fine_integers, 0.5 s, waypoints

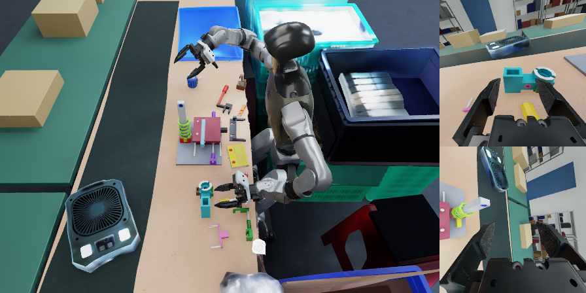R 345 -104 312, 74 53 -41, 54 -12 83, 68. L 243 269 79, 98 1 -22, -3 -98 -18, 60. Camera 260 737 948, -3 -61 -79, -100 5 0
34525,-10408,31169,15311,18724,15176,6843,24311,26911,7922,-23535,2103,-18802,6001

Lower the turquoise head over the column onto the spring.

34529,-10413,31167,15300,18717,15176,6942,23844,27988,7152,-23520,1963,-18186,6068
